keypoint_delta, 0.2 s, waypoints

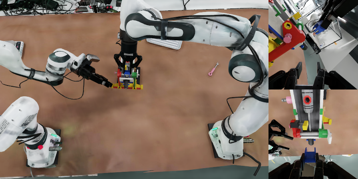R -32 890 524, -7 89 -46, 100 5 -6, 29. L -132 980 494, 85 6 -52, -22 -86 -46, 40. Camera 1221, 0 90 43, 100 0 0

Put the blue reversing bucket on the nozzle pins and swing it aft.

R484525491541498489483493493 L500507500498507496496514502
